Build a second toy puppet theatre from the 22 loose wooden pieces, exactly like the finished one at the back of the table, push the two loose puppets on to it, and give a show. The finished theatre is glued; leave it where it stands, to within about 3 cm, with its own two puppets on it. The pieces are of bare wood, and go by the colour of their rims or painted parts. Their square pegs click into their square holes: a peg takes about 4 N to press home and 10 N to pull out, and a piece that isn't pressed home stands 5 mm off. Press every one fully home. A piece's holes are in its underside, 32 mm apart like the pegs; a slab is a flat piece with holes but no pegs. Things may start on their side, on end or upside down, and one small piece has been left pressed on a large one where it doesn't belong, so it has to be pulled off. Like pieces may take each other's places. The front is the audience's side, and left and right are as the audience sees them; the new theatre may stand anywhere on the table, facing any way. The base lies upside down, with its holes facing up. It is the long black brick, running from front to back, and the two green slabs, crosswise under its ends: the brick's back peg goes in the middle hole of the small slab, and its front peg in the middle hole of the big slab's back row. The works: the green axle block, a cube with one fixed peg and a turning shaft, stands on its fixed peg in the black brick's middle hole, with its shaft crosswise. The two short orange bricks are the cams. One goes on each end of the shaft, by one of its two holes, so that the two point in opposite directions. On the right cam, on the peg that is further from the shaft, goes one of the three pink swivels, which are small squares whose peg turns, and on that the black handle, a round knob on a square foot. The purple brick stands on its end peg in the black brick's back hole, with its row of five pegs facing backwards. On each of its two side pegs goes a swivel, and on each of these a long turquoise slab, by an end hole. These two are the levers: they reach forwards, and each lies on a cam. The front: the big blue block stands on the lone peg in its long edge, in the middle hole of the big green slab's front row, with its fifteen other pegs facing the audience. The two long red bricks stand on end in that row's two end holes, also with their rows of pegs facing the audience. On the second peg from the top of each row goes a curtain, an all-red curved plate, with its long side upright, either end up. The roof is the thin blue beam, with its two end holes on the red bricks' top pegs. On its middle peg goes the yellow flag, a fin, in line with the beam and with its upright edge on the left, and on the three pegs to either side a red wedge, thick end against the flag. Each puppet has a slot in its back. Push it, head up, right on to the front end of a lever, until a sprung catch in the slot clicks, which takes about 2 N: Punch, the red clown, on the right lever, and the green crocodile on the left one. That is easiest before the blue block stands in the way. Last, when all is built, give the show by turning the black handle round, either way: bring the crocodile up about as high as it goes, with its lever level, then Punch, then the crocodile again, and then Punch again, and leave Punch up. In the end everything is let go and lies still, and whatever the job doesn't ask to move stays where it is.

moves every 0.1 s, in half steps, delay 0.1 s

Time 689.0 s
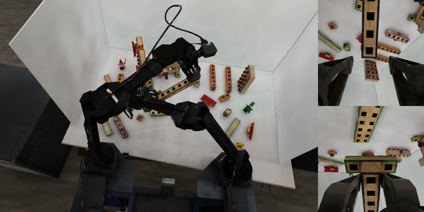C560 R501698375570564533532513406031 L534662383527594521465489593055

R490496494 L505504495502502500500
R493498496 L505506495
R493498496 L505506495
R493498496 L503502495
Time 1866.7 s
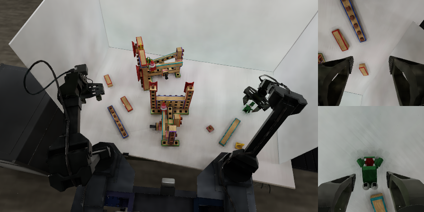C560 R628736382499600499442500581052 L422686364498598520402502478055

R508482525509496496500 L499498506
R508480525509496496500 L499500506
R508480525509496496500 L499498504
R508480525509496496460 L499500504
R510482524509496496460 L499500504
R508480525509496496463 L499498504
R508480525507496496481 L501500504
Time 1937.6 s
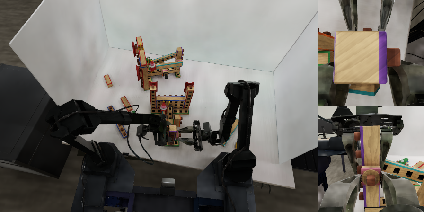C560 R521717332400501502498499400030 L514719331550587501500501400043

hold
L502496501
L502496501
L502496501
hold
L502496501
R504500499 L498500500
R507498503500502500490 L496502499498498500490
R507500504 L496502501
R509500502 L490506502499498502490
R509498502 L488508501
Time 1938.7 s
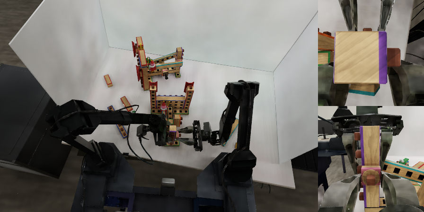C560 R521717332400500502498499400030 L514719331550587501500501400043

R509500502 L486508501499498504490
R510500506 L484508502
R508498506 L484512502497496505490
R506500507 L486510503
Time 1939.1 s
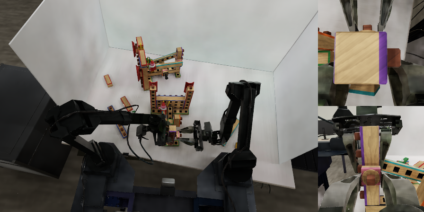C560 R522717332400500502498498400030 L514719331550587501500501400043

R506498507 L488508503
R505498505 L488510503
R503498505 L490510502
R503500505 L488510503
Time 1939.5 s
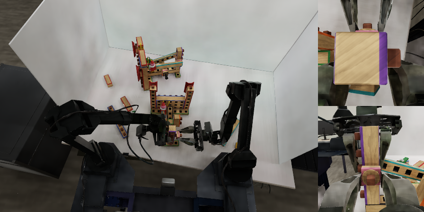C560 R523717332400500502498498400030 L514719331549587501500501400043

R503498505 L488510501
R503500505 L488510503
R503500505 L488508503
R503498505 L488510503
R504500507 L490510502
R503500505 L490508500
R504500507 L488510503
R503498505 L490510502
R504500507 L488510503
R503498505 L488510503
R503500505 L488510503
R503498505 L490510502
R503500505 L488510503
R504498507 L489510505
R503500505 L488510503
R503500505 L488510501
R503498505 L488508503
R503498505 L490508500
R504498507 L490508502
R503498505 L490510500
R510498506 L488510503
R515500503 L490506502
R517498502500502500490 L490508500
R517502504 L496506501499498502490
R515504505 L498504500500500500490
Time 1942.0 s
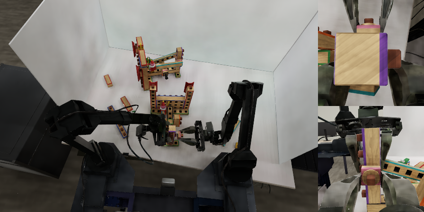C560 R524717332400499501499498400030 L513719331549587501500501400043

R514504505 L500504502
R512504507 L502502500
R514504505501502496490 L504500501
R514504507 L506500501
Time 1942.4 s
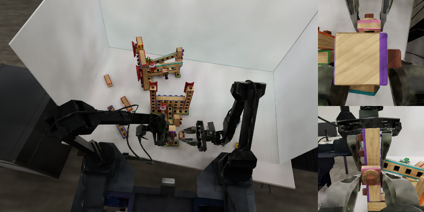C560 R526717331400499500500497400030 L513719331549587501500501400043

R510502508503504495490 L506500501
R506502509503504497490 L504502499
R505504513504500501490 L505500503
R505506513503496505490 L505500503
